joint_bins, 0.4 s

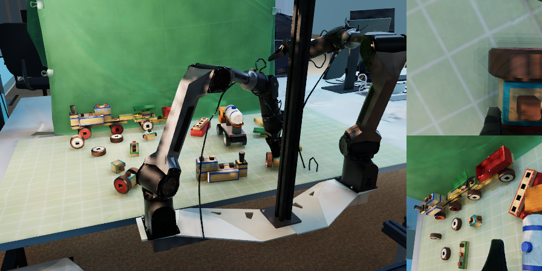R joints -14 72 -63 62 55 -17, 357 -223 308, 70 55 -45, 1 -64 -77, 59. L joints -64 120 -98 -12 64 58, 163 -129 66, -12 -21 -97, -88 47 1, 52. Camera -689 424 499, 88 -31 -36, -33 -94 0

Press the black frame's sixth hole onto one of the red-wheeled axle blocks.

130 149 113 102 114 140 147 128 129 127 128 128 128 134
